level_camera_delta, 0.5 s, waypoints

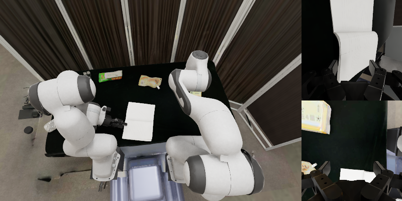R 213 846 502, -2 100 -1, -1 -1 -100, 85. L -187 1101 384, 82 57 -8, 57 -82 -6, 63. Camera 1151, 1 88 47, 100 -1 0

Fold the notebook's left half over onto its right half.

L502504499500499501499
